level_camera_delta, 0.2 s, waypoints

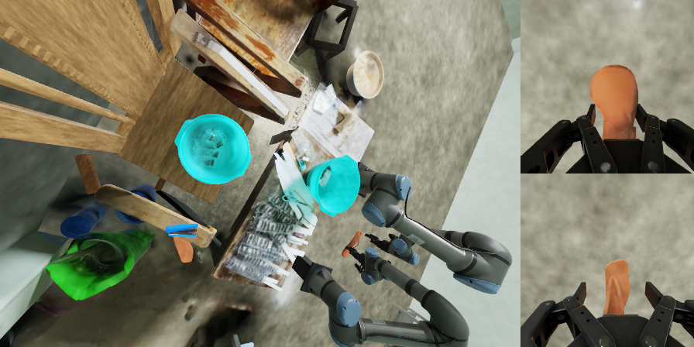R 1290 886 -690, 0 100 0, 72 0 -69, 88. L 1175 956 -803, 0 100 0, -63 0 77, 61. Camera 1202, 40 91 -14, 92 -40 0

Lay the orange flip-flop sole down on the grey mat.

R500500500500500500500 L503502512500499501459
